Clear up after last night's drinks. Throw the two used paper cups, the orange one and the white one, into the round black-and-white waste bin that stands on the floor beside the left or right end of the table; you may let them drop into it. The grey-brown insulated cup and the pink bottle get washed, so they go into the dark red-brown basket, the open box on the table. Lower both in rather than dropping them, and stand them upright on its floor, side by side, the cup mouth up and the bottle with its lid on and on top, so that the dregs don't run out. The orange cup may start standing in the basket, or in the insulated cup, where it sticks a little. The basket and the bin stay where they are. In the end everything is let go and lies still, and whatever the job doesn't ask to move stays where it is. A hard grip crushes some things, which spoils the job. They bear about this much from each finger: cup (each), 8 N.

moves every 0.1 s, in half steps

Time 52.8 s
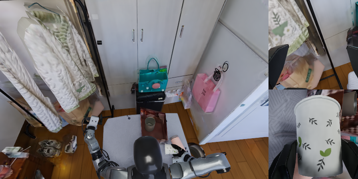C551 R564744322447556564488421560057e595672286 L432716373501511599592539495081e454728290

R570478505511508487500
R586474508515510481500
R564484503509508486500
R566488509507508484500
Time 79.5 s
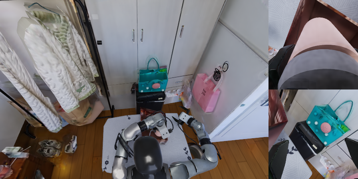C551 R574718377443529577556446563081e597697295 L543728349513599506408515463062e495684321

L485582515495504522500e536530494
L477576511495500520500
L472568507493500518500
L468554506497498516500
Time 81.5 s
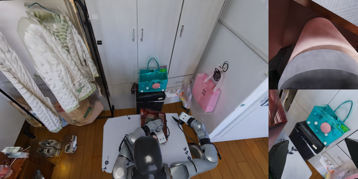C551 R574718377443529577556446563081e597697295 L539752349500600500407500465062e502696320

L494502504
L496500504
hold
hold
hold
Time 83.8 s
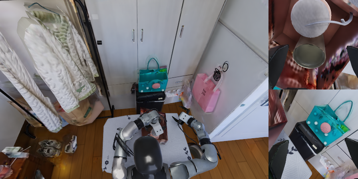C551 R574718377443529577556446563081e597697295 L529729355505600507411507456081e490682322

L445454513503482488500e436460495
L447462511500482490500e448466489
L462478506498488494500
L458486506498486494500
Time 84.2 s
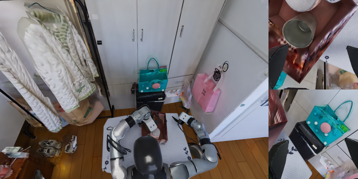C551 R574718377443529577556446563081e597697295 L519722358509599509416512447081e480677321

L447480509500484494500
L431472517502478492500
L458482508500488494500
L456486506502486494500
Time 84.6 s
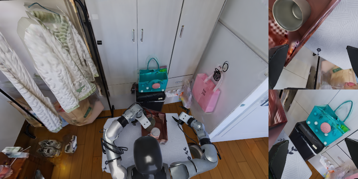C551 R574718377443529577556446563081e597697295 L509719360511599512423516438081e471675318

L444486507504482492500e459482478
L427482510506476490500e449482472
L458492504502486494500
L456502504502486492500
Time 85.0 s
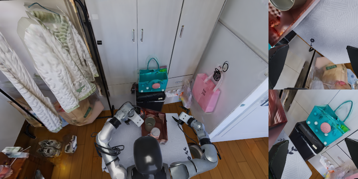C551 R574718377443529577556446563081e597697295 L497716362513598517432521430081e463673314

L444502507509482488500
L434502507511478488500
L434508505510478490500
L432512505513476489500
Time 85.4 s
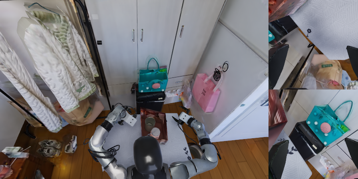C551 R574718377443529577556446563081e597697295 L485715363517595525445531423081e455674308

L440512505512478491500
L440514501512478491500
L434514501515476489500
L442514499512478491500
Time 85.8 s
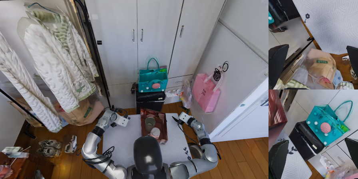C551 R574718377443529577556446563081e597697295 L472717363519591536461541418081e447676300

L444514497514478491500
L436514497516476491500
L446512495512480493500
L452512496512482493500
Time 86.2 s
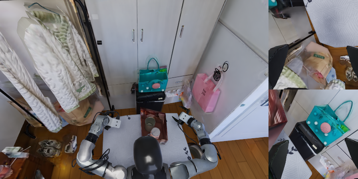C551 R574718377443529577556446563081e597697295 L461718362518586547475550417081e442678293

L452512494512480493500
L450514492512480493500
L472510497508488494500
L476510497506490496500
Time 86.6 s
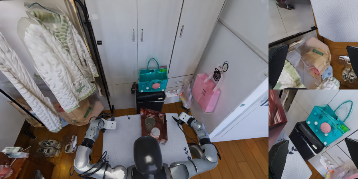C551 R574718377443529577556446563081e597697295 L453720360516582555487557419081e440680287

L476508495506490496500
L476510493506490496500
L482510495506492498500
L484508497504494498500
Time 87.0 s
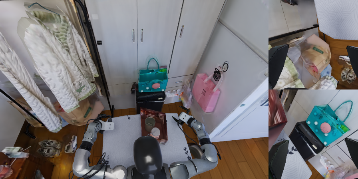C551 R574718377443529577556446563081e597697295 L449720359514579559493561421081e439681284

L484508497504494498500
L484508497502494498500
L482508497504492498500
L488506497
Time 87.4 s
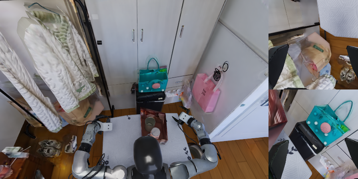C551 R574718377443529577556446563081e597697295 L446721359513577562497563422081e439681282

L494506498
L498506498
L500506500
L500506500
L500506500
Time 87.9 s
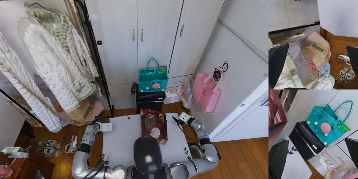C551 R574718377443529577556446563081e597697295 L446721358512577562498563422081e439682282

hold
hold
hold
hold
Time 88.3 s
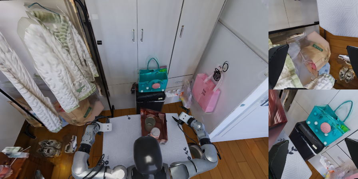C551 R574718377443529577556446563081e597697295 L445721358512577562498563422081e439682282

hold
hold
hold
hold
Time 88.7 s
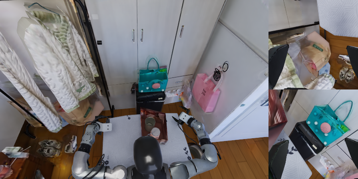C551 R574718377443529577556446563081e597697295 L446721358512577562497563422081e439682282

hold
hold
hold
hold
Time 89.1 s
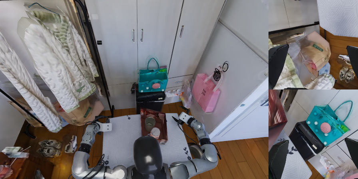C551 R574718377443529577556446563081e597697295 L446721358512577562497563422081e439682282

hold
hold
hold
hold
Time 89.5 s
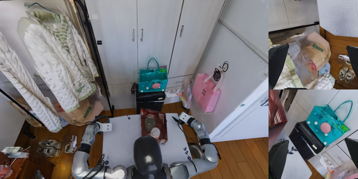C551 R574718377443529577556446563081e597697295 L446721358512577562497563422081e439682282

done
